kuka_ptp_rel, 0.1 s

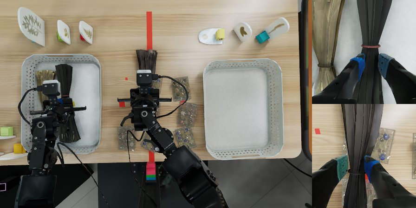R joints 29 -9 -43 47 26 -37 -44, 350 10 39, 43 0 -90, -2 -100 -1, 21. L joints -13 -34 18 68 -36 6 52, 318 284 41, 37 8 -92, 6 -100 -6, 18. Camera 302 -13 855, 0 -1 -100, -3 -100 1

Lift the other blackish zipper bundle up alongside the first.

R: PTP_REL {A1 0.36, A2 -0.01, A3 -0.70, A4 -0.83, A5 1.23, A6 -0.10, A7 0.80}
R: GRIP(0.0)
L: PTP_REL {A1 0.16, A2 0.09, A3 0.02, A4 -0.81, A5 -0.01, A6 -0.46, A7 -0.84}
L: GRIP(0.0)
